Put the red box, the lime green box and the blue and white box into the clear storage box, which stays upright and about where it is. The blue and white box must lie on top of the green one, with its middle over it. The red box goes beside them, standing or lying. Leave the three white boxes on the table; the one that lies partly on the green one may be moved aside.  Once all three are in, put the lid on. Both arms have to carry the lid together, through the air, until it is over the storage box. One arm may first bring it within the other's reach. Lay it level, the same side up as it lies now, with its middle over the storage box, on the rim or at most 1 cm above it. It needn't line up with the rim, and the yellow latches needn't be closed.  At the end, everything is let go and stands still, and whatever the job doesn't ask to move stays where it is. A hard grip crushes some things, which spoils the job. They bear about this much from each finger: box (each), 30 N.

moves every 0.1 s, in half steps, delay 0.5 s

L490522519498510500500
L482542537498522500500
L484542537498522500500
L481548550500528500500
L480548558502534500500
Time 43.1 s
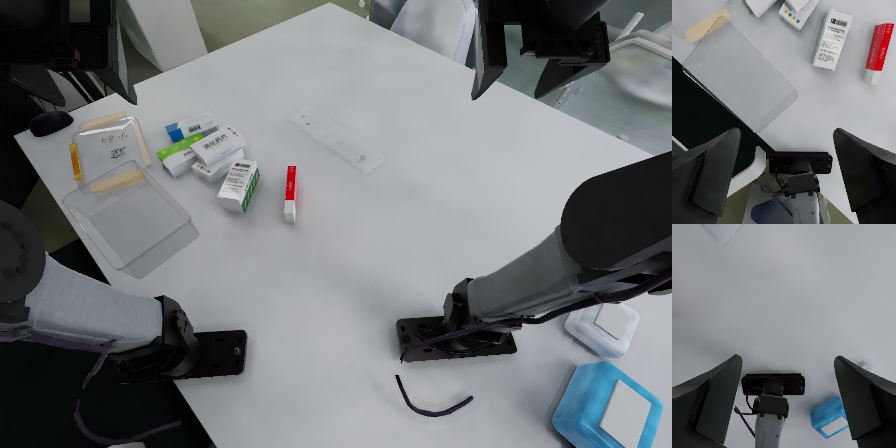C558 R563562342498589546600500505087 L425562334496588547600500507087

L476556565502540500500
L473564570502542500500
L475566569502544500500
L477562569504544499500
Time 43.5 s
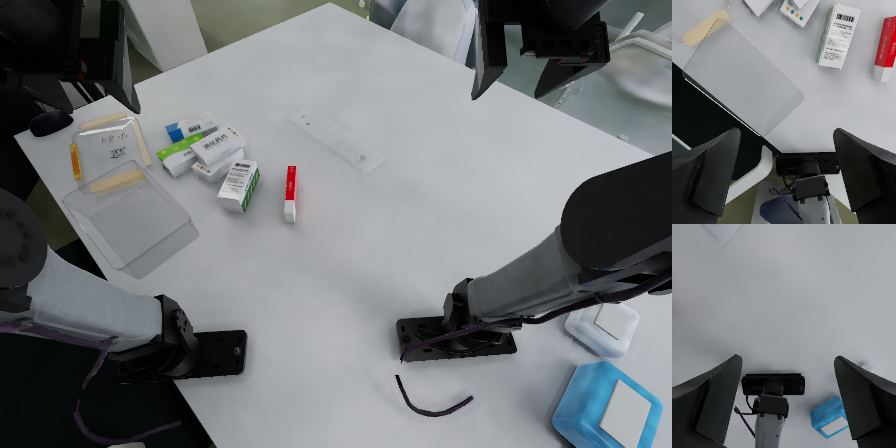C558 R563562342498589546600500505087 L423568337498590544600501501087

L477562569504546499500
L476564567503546497500
L474562567503544497500
L475556569506544499500
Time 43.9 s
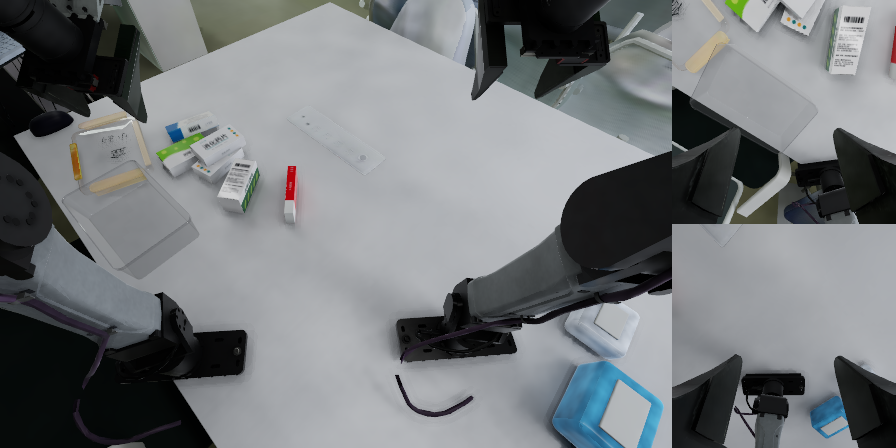C558 R563562342498589546600500505087 L419576344504591541599501488087

L473550572508544498500
L473546572508544498500
L473550570506544499500
L476554565503544497500
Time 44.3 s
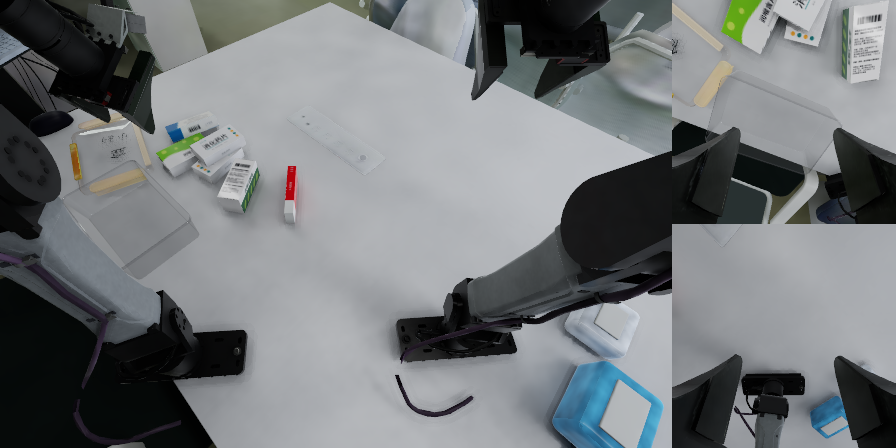C558 R563562342498589546600500505087 L414589354513593536594500467087

L478558558502544498500
L488538538501532496500
L494544526501528494500
L496548517498524492500
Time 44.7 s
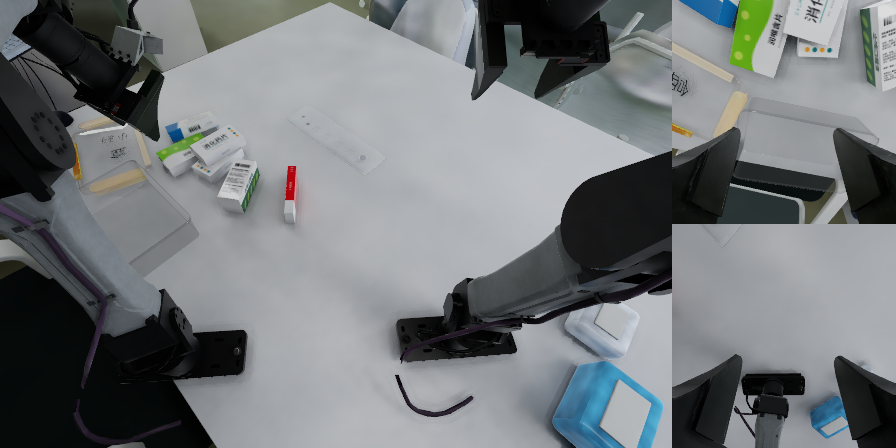C558 R563562342498589546600500505087 L409600364519593531586499450087

L494554520498524492500
L498548517498518492500
L502542510500514492500
L504532507503508493500
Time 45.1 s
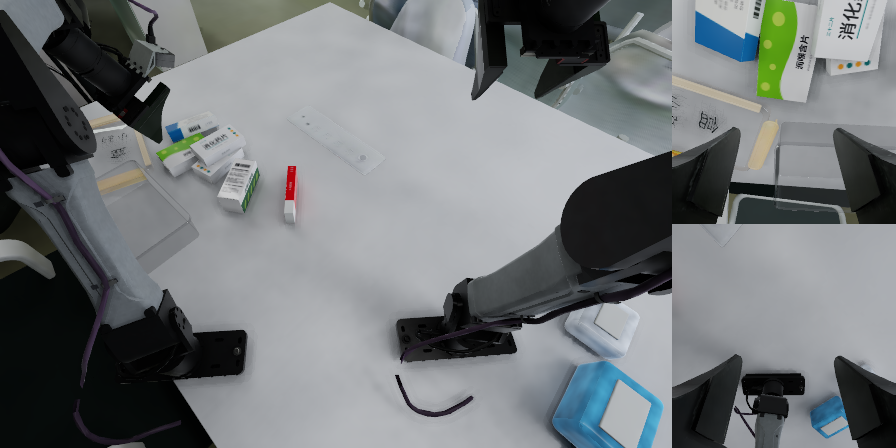C558 R563562342498589546600500505087 L405609374522593529576502435087

L505530505503506493500
L506536501500504492500
L508534498500504492500
L508534498500504492500
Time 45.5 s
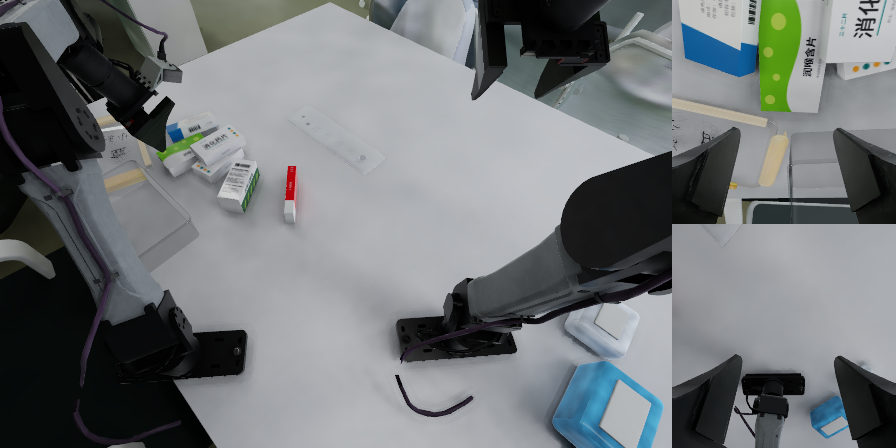C558 R563562342498589546600500505087 L403618376525594524570500429087

L508534498500504492500
L508530498500502492500
L508528498500502492500
L508522498500502490500
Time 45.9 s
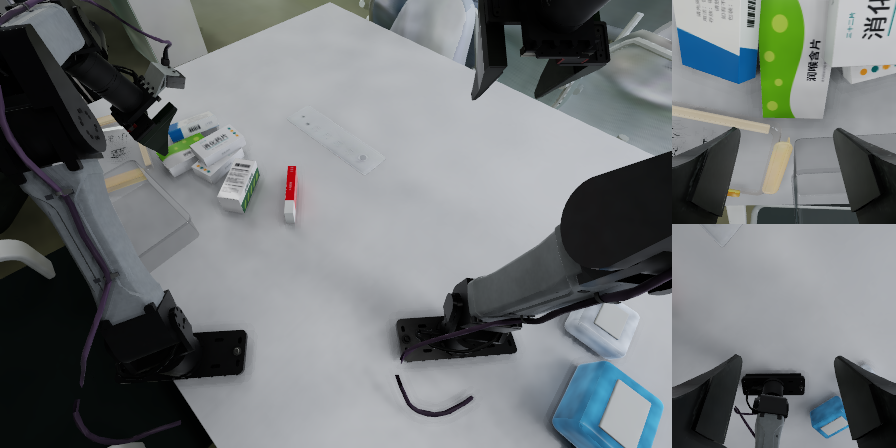C558 R563562342498589546600500505087 L403621377525594525569501427087

L507518496498502490500
L509514496498502490500
L509514496498502490500
L509514496498502490500
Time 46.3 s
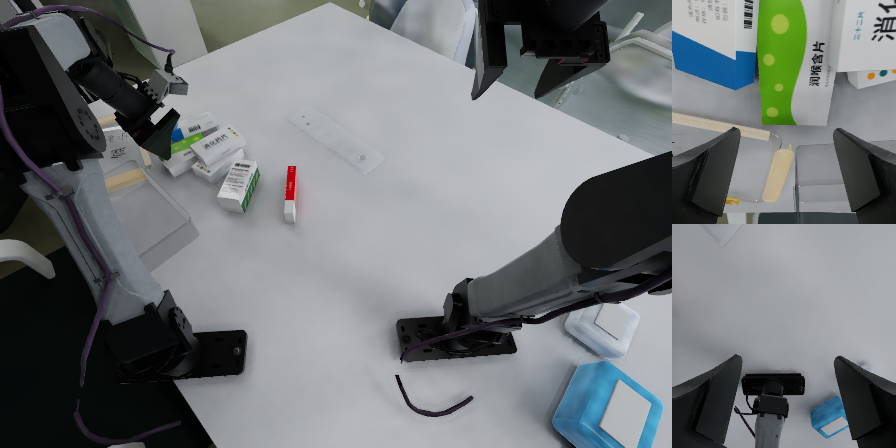C558 R563562342498589546600500505087 L403624377525594525569501427087

L509514496498502490500
L507514494498502492500
L505508497
L503504497
L503502497
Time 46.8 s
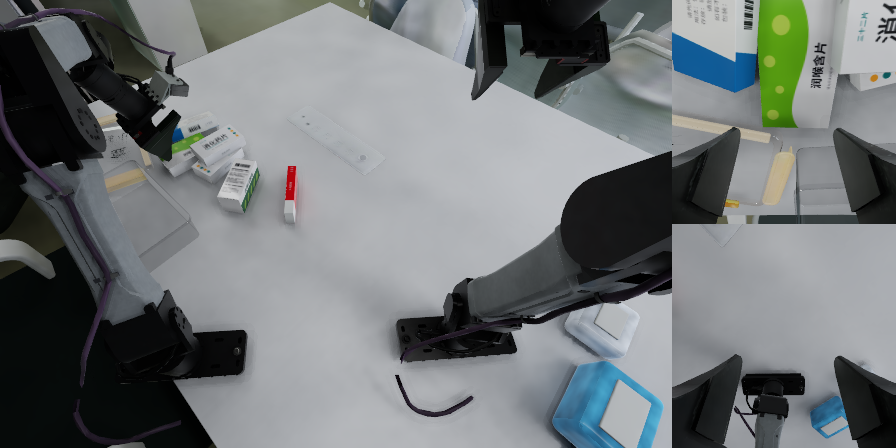C558 R563562342498589546600500505087 L403625377525593525569501427087

L502502498
hold
hold
L503512495
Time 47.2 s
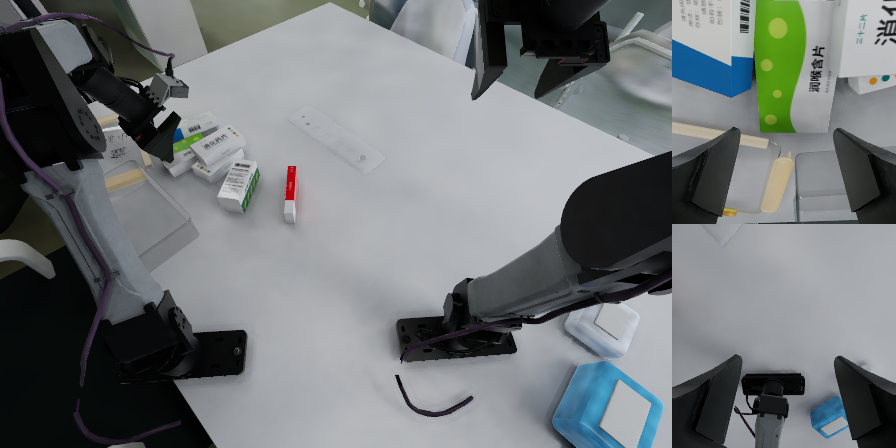C558 R563562342498589546600500505087 L403626377528593525568499427087

L505520493498502500500
L503524495
L500518502
L497516505
L497510507
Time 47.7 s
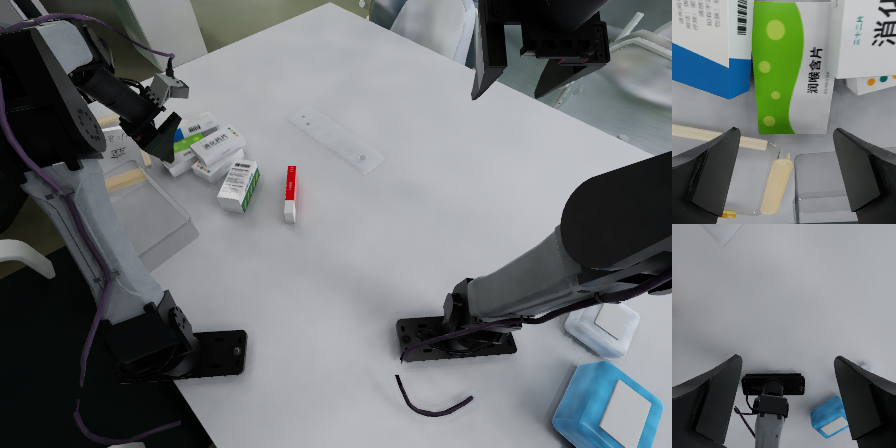C558 R563562342498589546600500505087 L404627377529592525568499427087

L497508507
L497510507
L499516504
L500520502
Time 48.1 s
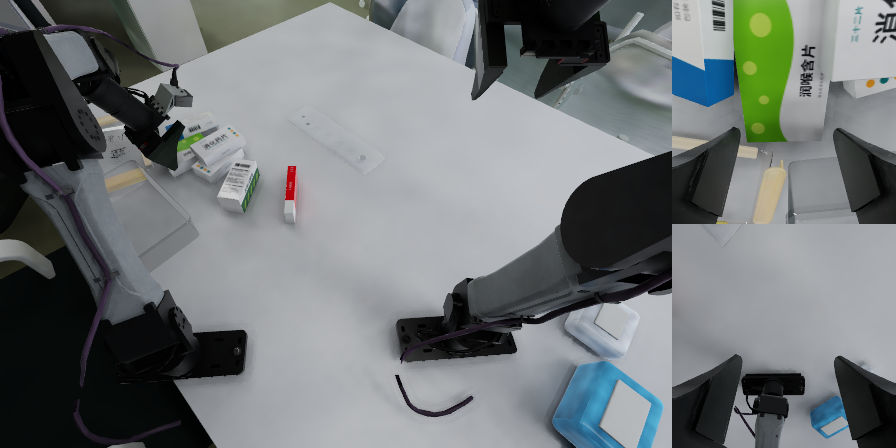C558 R563562342498589546600500505087 L405631375530593523567496426087

L498516502
L499510504
L499504504
L499502504
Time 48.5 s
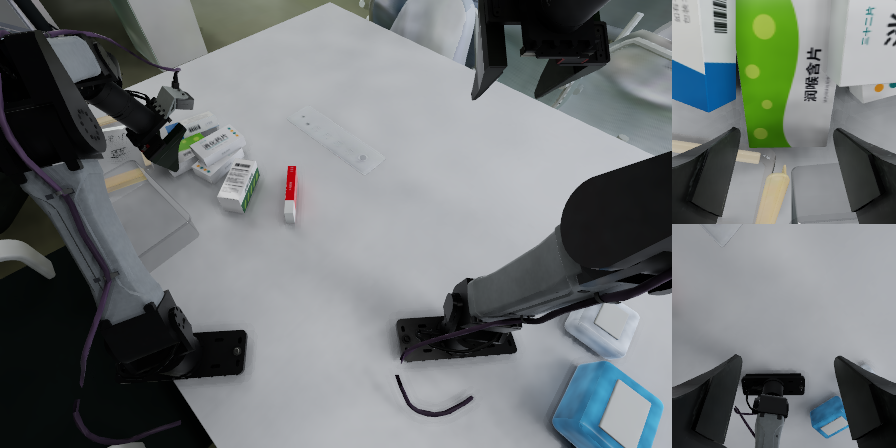C558 R563562342498589546600500505087 L404633375529593524567498426087

hold
hold
L500500502500502502493
L500500500500502502493
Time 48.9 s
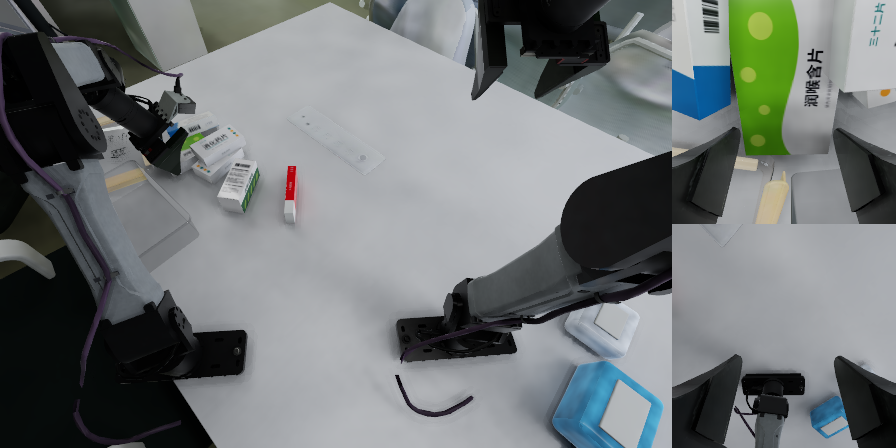C558 R563562342498589546600500505087 L404635375529593524567498426087

L500500500500502502486
L500500500500500500486
L500500500500500500486
L500498500500500500489
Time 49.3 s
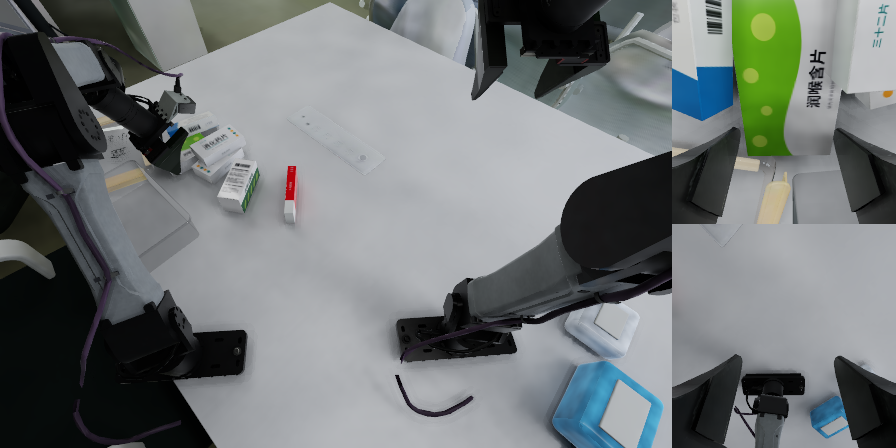C558 R563562342498589546600500505087 L404635376529593524567498426087

L500500500500500500490
L500500500500500500492
L500500500500500500493
L500498500500500500493
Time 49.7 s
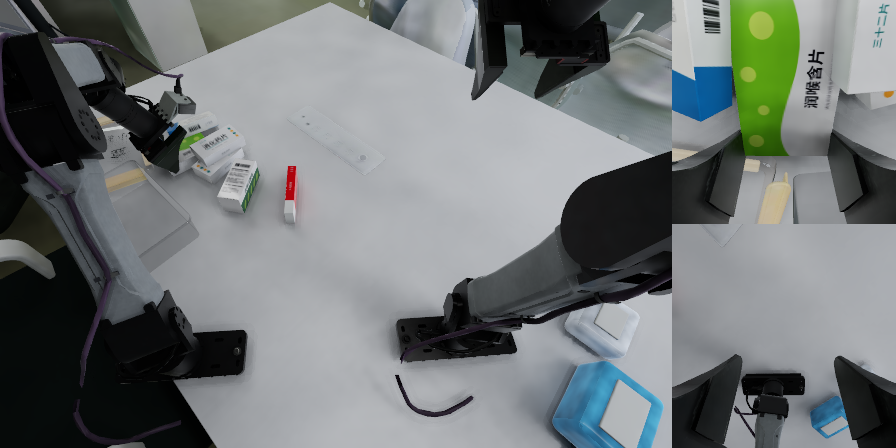C558 R563562342498589546600500505087 L404635376529593524567498426070

L500500500500500500493
hold
hold
L498484498491500512490
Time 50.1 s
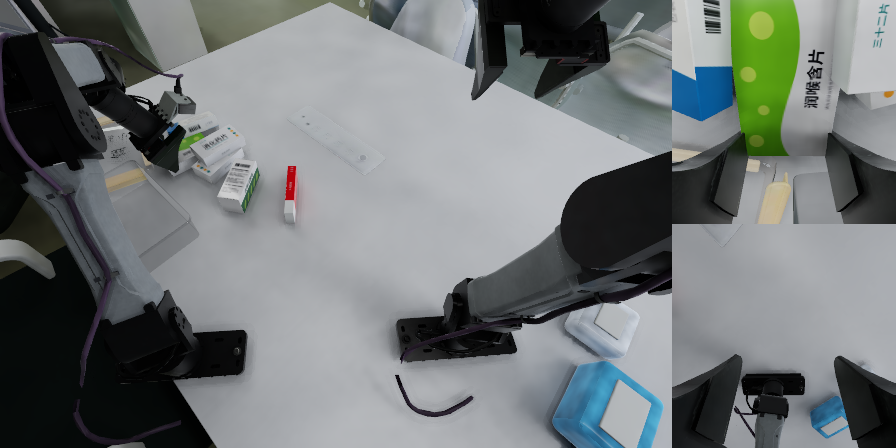C558 R563562342498589546600500505087 L404635376529593524567498426066

L495470495481500523490
L483456489469498536504
L481450480462498541500
L482450467458494542500
L479450453455492543500
L479450452460490548500
L479448452463490552500
L474434449472488549500
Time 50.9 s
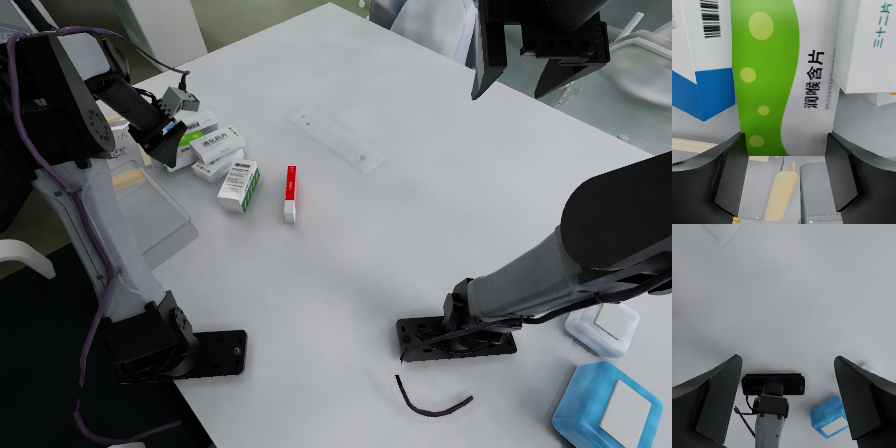C558 R563562342498589546600500505087 L403632378520596519565501424065

L466418452484488547500
L457402446500486525500
L456382442515486503500
L463370439525476494500
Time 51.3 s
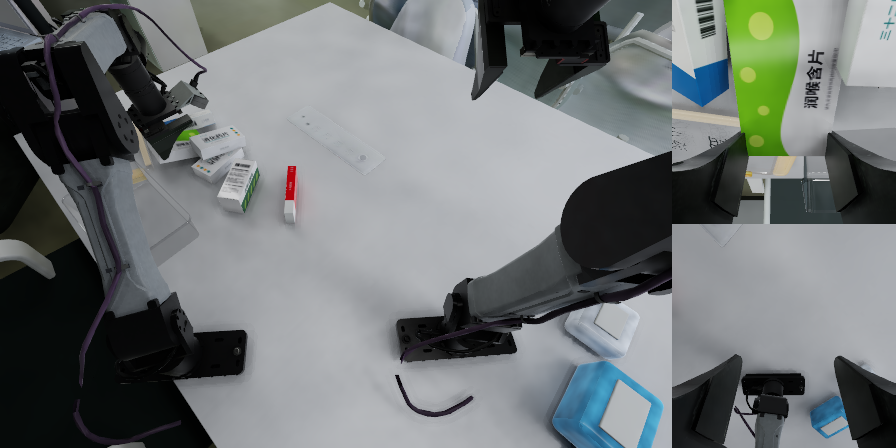C558 R563562342498589546600500505087 L401627377500600504565503424066

L469370437531466491500
L491396443527458492500
L509426451523452493500
L514450454521448493500
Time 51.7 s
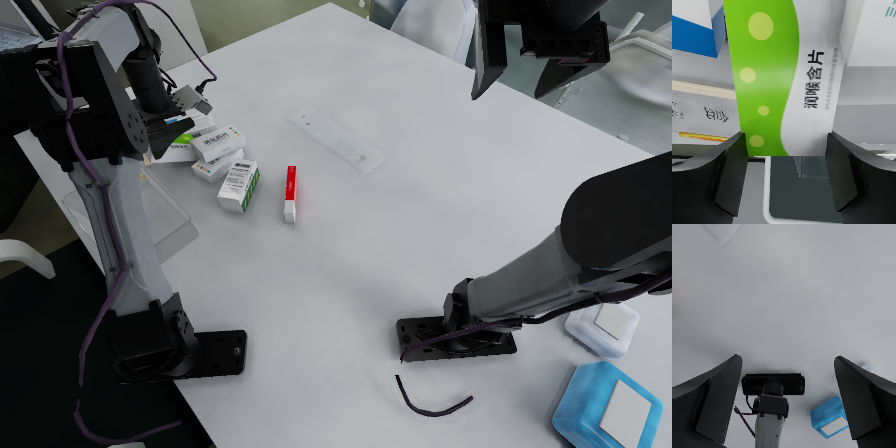C558 R563562342498589546600500505087 L399622373485599496565507425066

L513456458523444495500
L508454463526440498500
L501450467531438501500
L499454467531438503500
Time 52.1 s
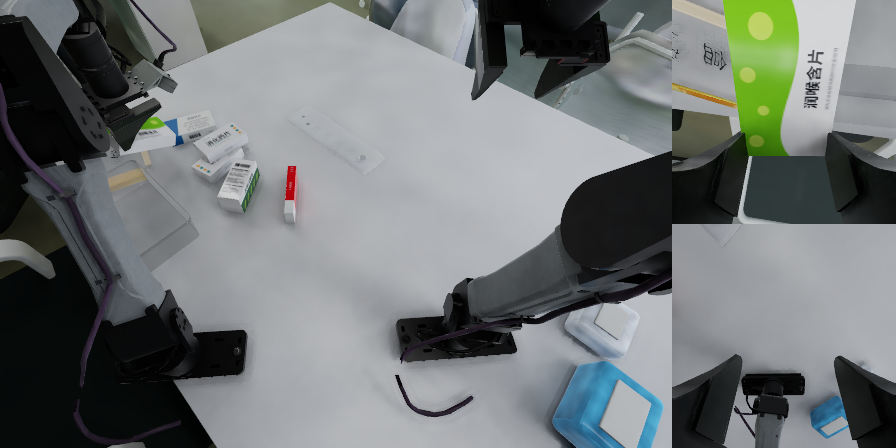C558 R563562342498589546600500505087 L393607364489599506577512437066

L499460467531438503500
L500464471531438503500
L498466474531438503500
L499468476531438503500
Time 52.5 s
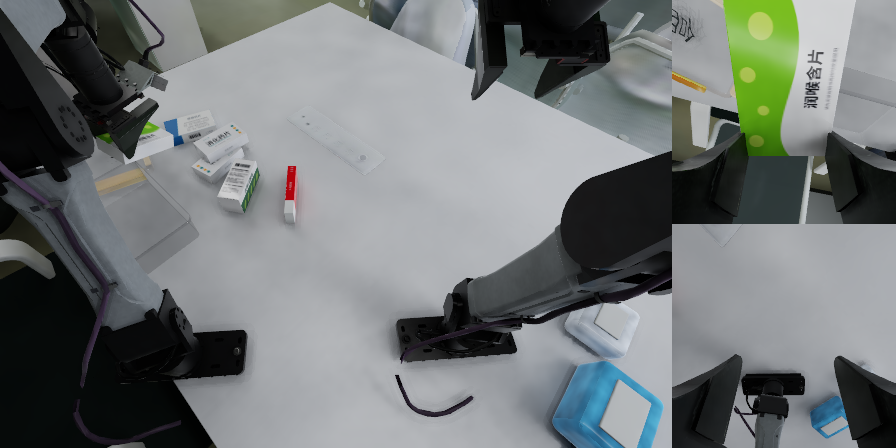C558 R563562342498589546600500505087 L396607356491599506590510457066

L496470474531438503500
L496470474531438503500
L494472475531438503500
L494472475531438503500
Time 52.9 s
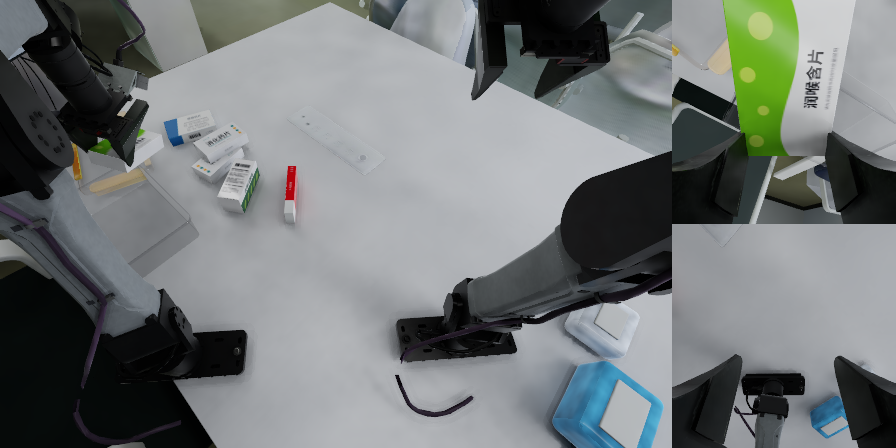C558 R563562342498589546600500505087 L397606349489599510598512483066

L495472477530438505500
L495474477530438505500
L492474475530438505500
L490480474530438505500
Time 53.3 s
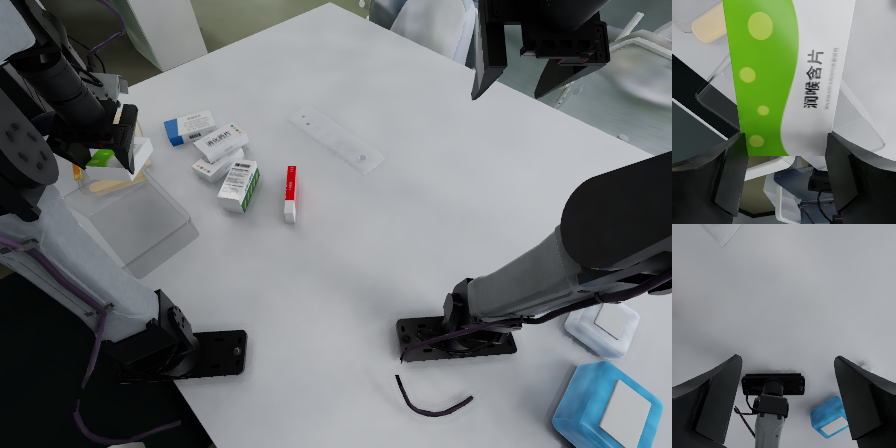C558 R563562342498589546600500505087 L398607342487598514599511511066

L488484474530438507500
L487480489525452509500
L483484496521462510500
L480488503519468512500
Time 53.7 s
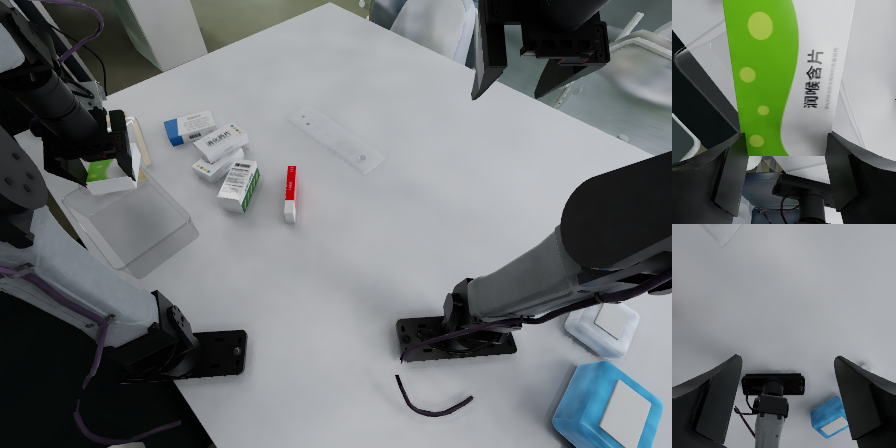C558 R563562342498589546600500505087 L400608337485597517593508535066

L481494496517470512500
L481490496517474512500
L478482501518476514500
L478482501518478514500
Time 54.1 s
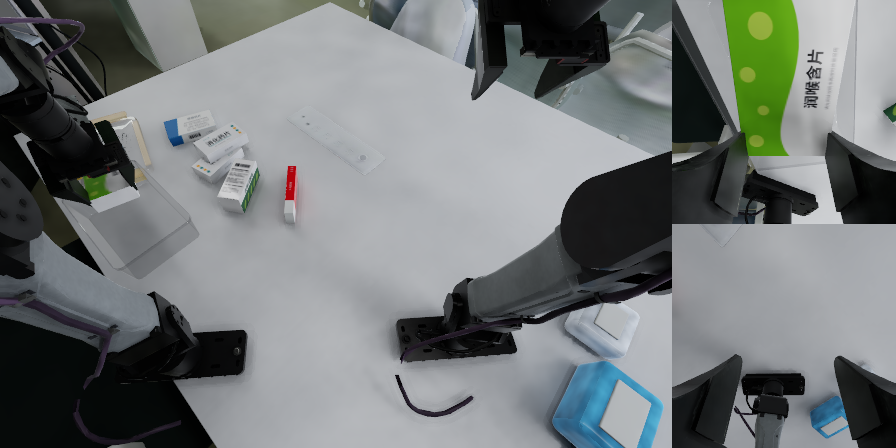C558 R563562342498589546600500505087 L401611331482596520581503559066

L480482501517478512500
L479482499515478513500
L478478503515482513500
L479474505513486513500
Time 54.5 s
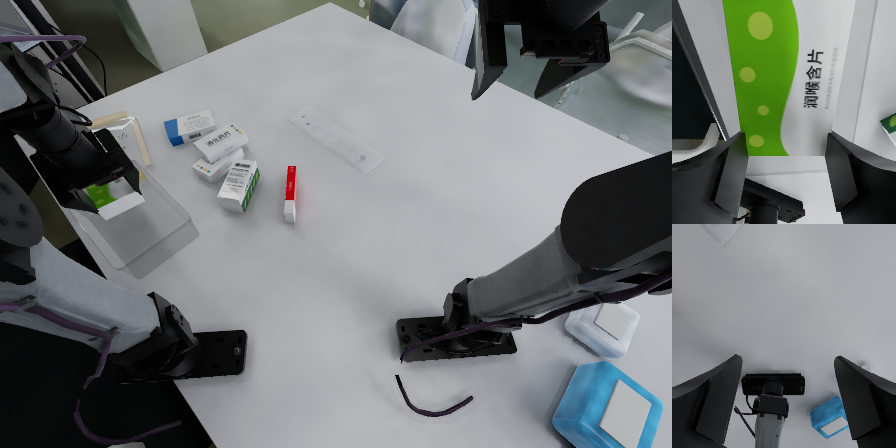C558 R563562342498589546600500505087 L402614330481596520575501566066

L477470507513488513500
L479470505511490514500
L479470505511490514500
L481470504511490514500
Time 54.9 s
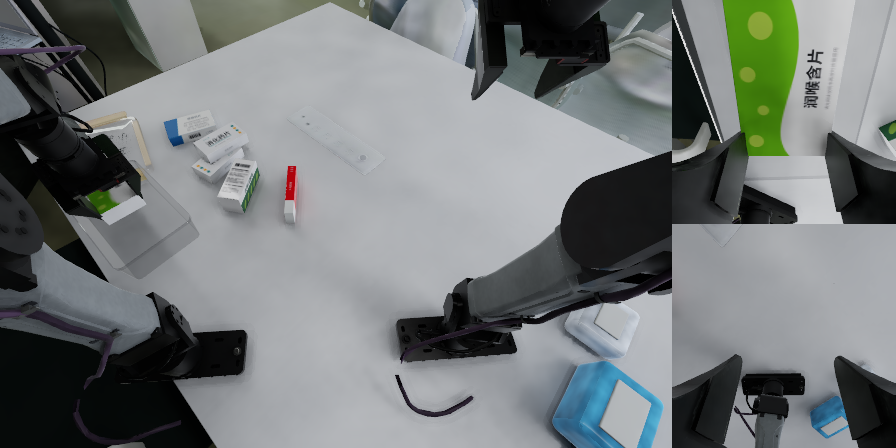C558 R563562342498589546600500505087 L402616328480596520571500571066

L482474504511492512500
L488484503506494507500
L494496499
hold
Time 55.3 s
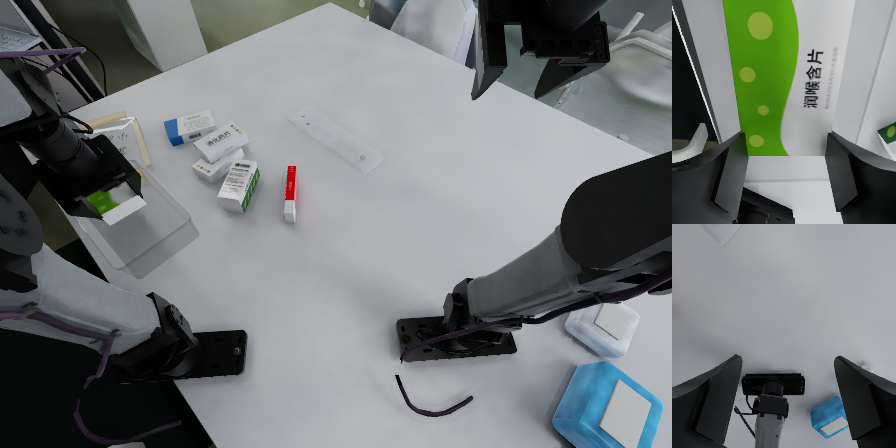C558 R563562342498589546600500505087 L401616329479595521570500572066

hold
hold
hold
hold
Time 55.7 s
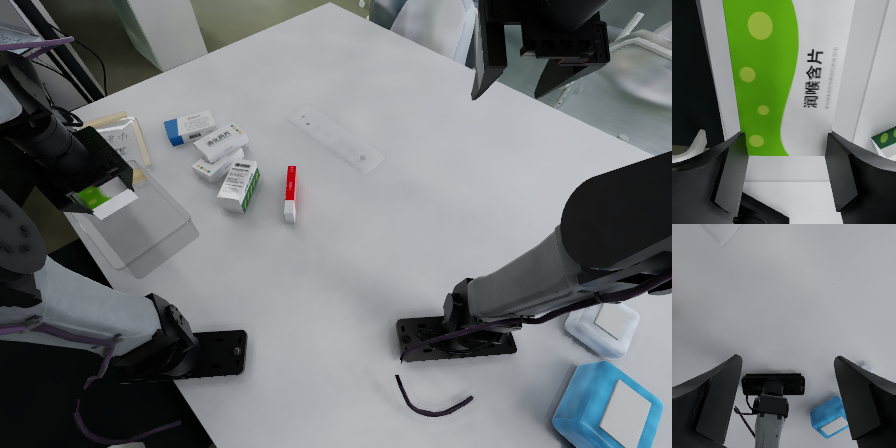C558 R563562342498589546600500505087 L399613329473593525567500574066

hold
L498522498501502496500
L495540497501502494500
L498566498501504494500
L501574504501506494500
L505562511503508495500
L502550516505508497500
L500542518506508499500
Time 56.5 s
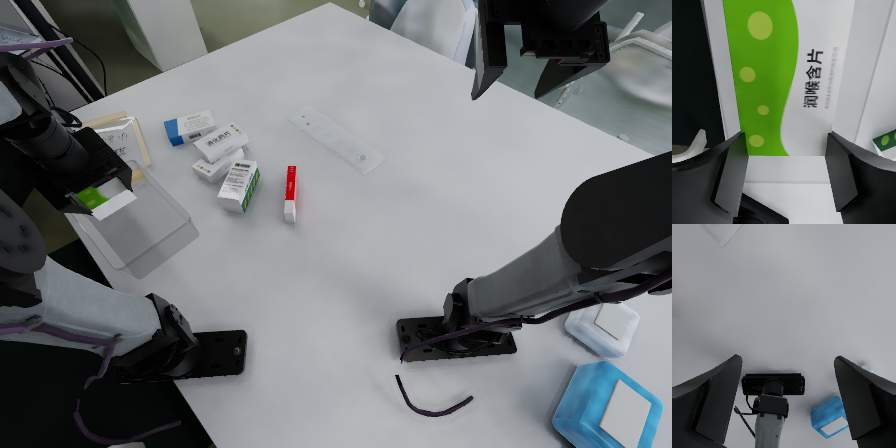C558 R563562342498589546600500505087 L398614329472593525566500576066

L502542516504508499500
L503540512502508498500
L504534509502508498500
L504528509503508497500
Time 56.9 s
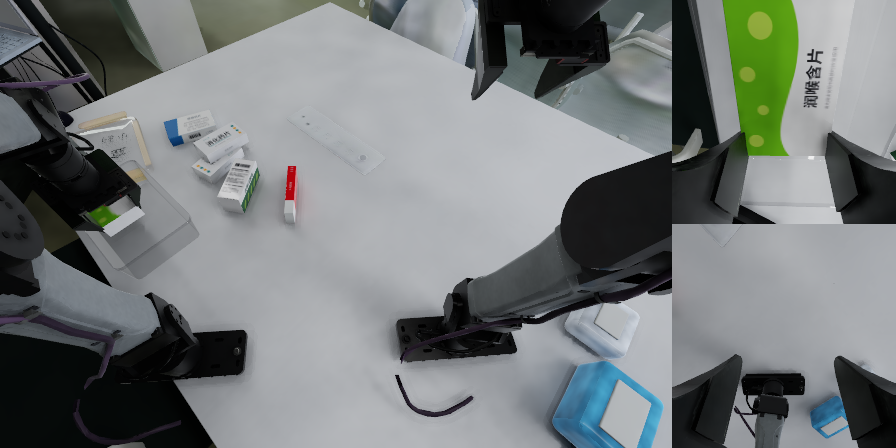C558 R563562342498589546600500505087 L398623326473594522564500577066

L506528509502506498500
L506528507501506496500
L506528507501506496500
L507526505499506496500
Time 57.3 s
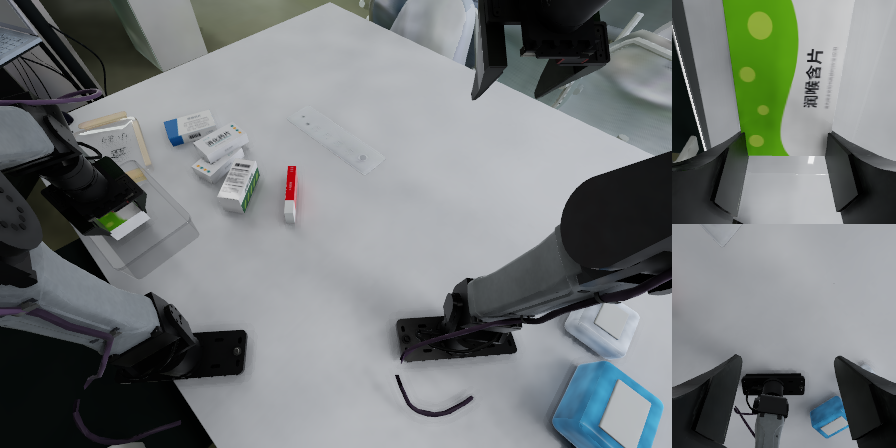C558 R563562342498589546600500505087 L398629327473593524564499576066

L507522505499506496500
L507516505499506496500
L509514504499506496500
L509512502499506496500
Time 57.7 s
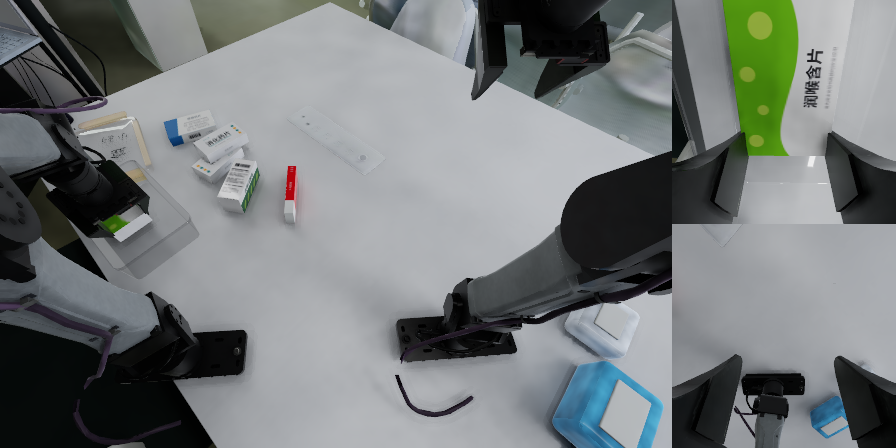C558 R563562342498589546600500505087 L397631328472593525565499576066

L511514502499506494500
L511512502499506494500
L510512500499506496500
L506506501499506496500
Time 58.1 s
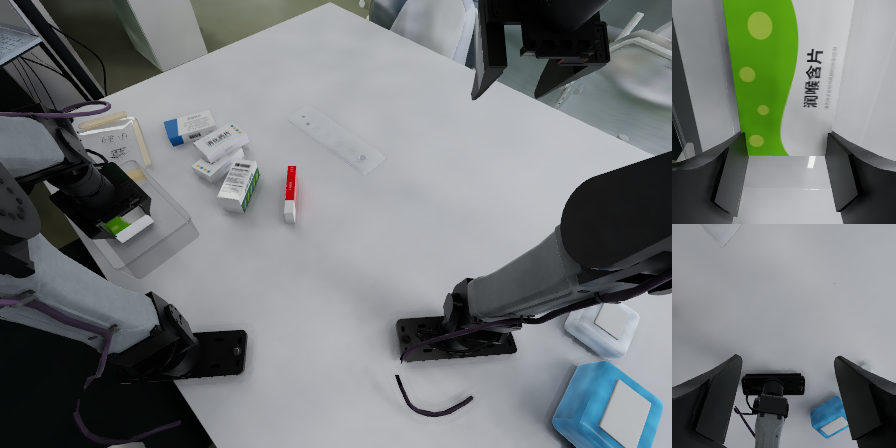C558 R563562342498589546600500505087 L397633328472593525565499576066

L504502501
L504502501
L502500502
L502500502
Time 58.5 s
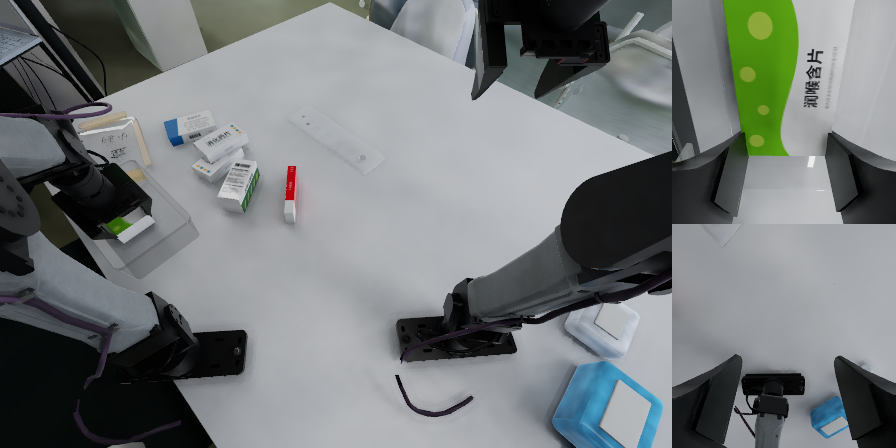C558 R563562342498589546600500505087 L397634328473593525565499576066

hold
L502500502500500500514
L502498502500500500512
L500498500500500500508
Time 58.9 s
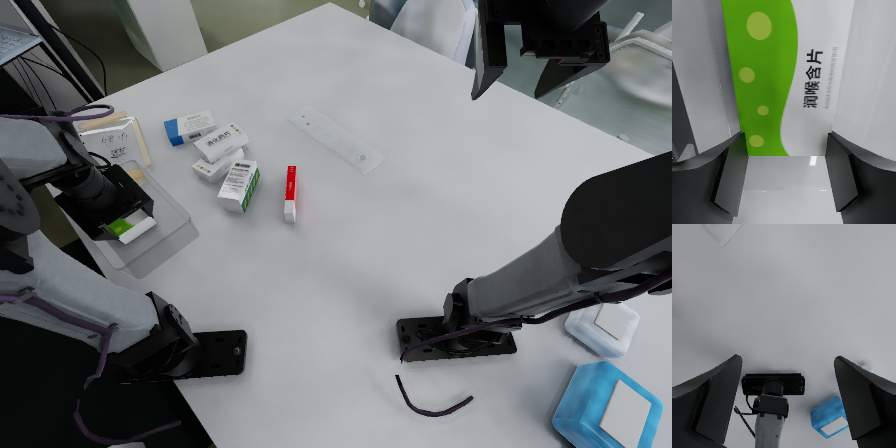C558 R563562342498589546600500505087 L398634328474593525566498575066

hold
hold
hold
L498472498
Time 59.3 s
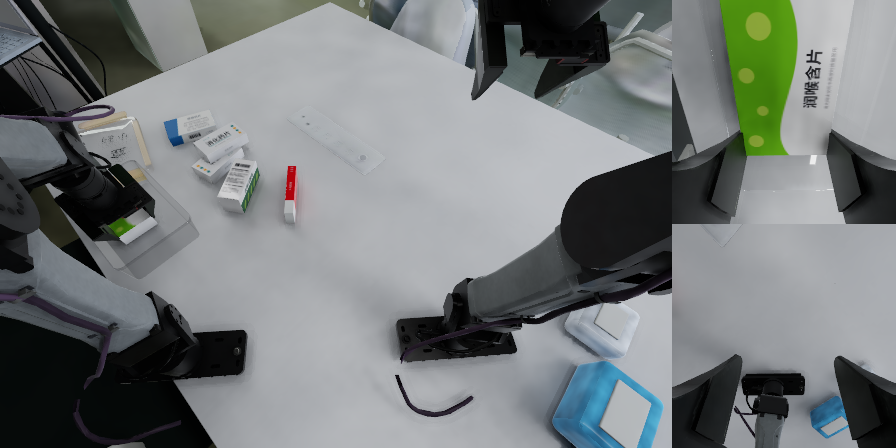C558 R563562342498589546600500505087 L398635328475593525567498574073

L498448498
L498408500
L496374501
L498358502503502503500
L506364499500506502500
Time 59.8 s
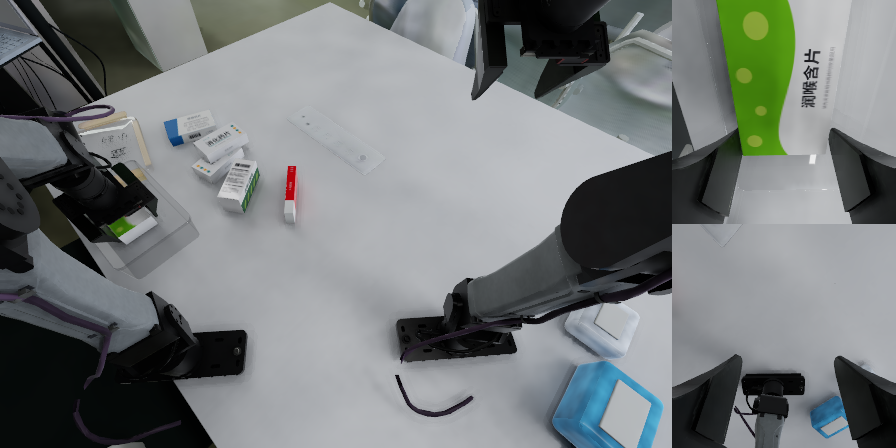C558 R563562342498589546600500505087 L398635328475593526567497574078

L514414509500522500500
L519458522500536500500
L523488538502546500500
L519494555507552503500
